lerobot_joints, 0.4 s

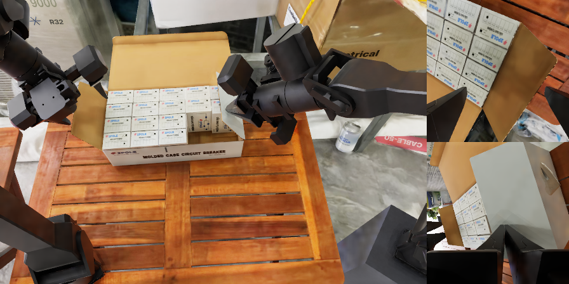R joints -4 87 56 -12 -9 76, 260 23 130, 36 64 -68, -25 -63 -73, 0. L joints 68 90 72 -71 20 167, 280 305 126, 8 -34 -94, -40 85 -34, 86. Camera -111 80 636, 51 -3 -86, -5 -100 1
{"right_j1.pos": -3.8, "right_j2.pos": 87.2, "right_j3.pos": 55.8, "right_j4.pos": -11.9, "right_j5.pos": -9.3, "right_j6.pos": 76.4, "right_grip.pos": 0, "left_j1.pos": 68.4, "left_j2.pos": 89.9, "left_j3.pos": 71.6, "left_j4.pos": -71.3, "left_j5.pos": 20.4, "left_j6.pos": 166.6, "left_grip.pos": 100}

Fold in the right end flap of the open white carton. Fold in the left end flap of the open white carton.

{"right_j1.pos": -1.3, "right_j2.pos": 94.6, "right_j3.pos": 59.9, "right_j4.pos": -13.5, "right_j5.pos": -6.6, "right_j6.pos": 77.7, "right_grip.pos": 0, "left_j1.pos": 61.8, "left_j2.pos": 88.4, "left_j3.pos": 73.9, "left_j4.pos": -72.6, "left_j5.pos": 19.9, "left_j6.pos": 159.2, "left_grip.pos": 100}
